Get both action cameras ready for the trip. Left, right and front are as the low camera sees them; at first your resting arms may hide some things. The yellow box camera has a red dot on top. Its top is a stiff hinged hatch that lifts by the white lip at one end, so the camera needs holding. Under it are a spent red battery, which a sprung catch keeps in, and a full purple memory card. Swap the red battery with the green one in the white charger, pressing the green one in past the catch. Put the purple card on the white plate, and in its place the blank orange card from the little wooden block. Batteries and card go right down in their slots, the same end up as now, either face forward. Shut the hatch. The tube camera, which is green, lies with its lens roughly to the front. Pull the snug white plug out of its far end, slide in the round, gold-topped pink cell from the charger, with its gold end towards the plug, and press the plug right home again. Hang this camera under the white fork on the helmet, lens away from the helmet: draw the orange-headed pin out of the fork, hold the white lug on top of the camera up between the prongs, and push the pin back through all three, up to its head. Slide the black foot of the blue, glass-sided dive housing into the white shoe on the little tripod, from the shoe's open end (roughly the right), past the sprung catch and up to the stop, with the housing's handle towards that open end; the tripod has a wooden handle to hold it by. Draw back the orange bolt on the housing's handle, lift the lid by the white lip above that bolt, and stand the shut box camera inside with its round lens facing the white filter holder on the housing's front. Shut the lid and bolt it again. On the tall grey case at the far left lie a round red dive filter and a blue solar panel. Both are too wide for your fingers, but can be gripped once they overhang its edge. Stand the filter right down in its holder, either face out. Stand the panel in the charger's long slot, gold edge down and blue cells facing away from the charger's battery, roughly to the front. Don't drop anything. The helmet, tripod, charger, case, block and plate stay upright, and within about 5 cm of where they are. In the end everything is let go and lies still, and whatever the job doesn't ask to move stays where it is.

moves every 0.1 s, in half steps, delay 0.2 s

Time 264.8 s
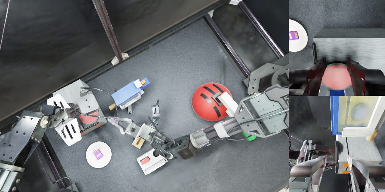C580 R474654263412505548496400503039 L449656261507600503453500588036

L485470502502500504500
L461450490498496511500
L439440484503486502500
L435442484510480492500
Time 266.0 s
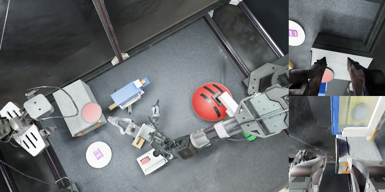C580 R474654263412505548497400503039 L431642257516598515434499576036

L487490494503496495500
L489488495503496495500
L492490498
L497494498
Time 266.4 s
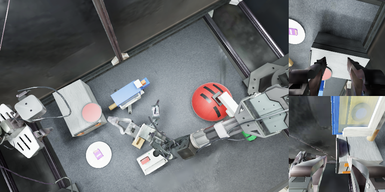C580 R474654263412505548497400503039 L429640256518597517432500573036

L501496498
L503496499
L503496499
hold
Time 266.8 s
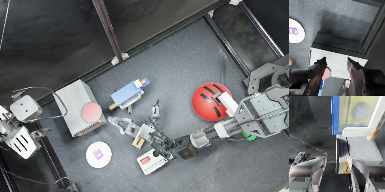C580 R474654263412505548497400503039 L428639256519597517431501572036

L502496501
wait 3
R488500509
R475504518
R478506517
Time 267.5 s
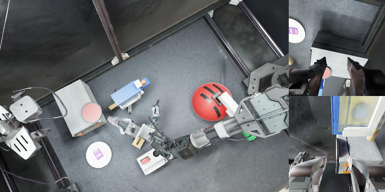C580 R474654263412505548497400504039 L428639256519597518431500573036

R478514521
R477524519
R483526513
R484526511
